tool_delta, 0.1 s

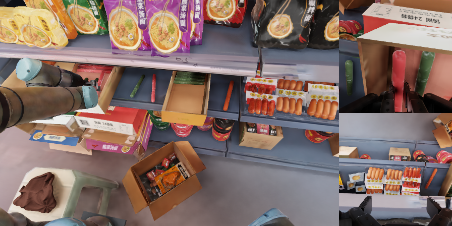R 410 319 229, 8 87 48, -99 0 15, 88. L -403 660 572, 27 86 43, -96 24 11, 16. Camera 745, -8 84 53, 100 9 0

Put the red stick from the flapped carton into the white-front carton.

L505503510500504500492
